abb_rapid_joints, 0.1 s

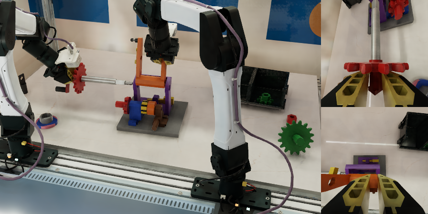R joints 47 102 98 -63 21 41, 320 -37 204, 51 3 -86, 5 -100 0, 12. L joints 13 81 52 -44 39 101, 294 265 121, 36 -56 -75, -92 -7 -39, 22. Camera -816 -344 756, 82 23 -52, 27 -96 0
T_ROB_R: MoveAbsJ [47.4,102.4,97.9,-62.5,21.1,40.7], vmax, fine, tool0;
T_ROB_R: g_MoveTo 11.8;
T_ROB_L: MoveAbsJ [13.0,81.2,51.9,-44.2,38.8,101.2], vmax, fine, tool0;
T_ROB_L: g_MoveTo 21.9;

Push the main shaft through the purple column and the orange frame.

T_ROB_R: MoveAbsJ [47.0,102.6,96.3,-60.3,20.7,40.0], vmax, fine, tool0;
T_ROB_R: g_MoveTo 0.0;
T_ROB_L: g_MoveTo 0.0;
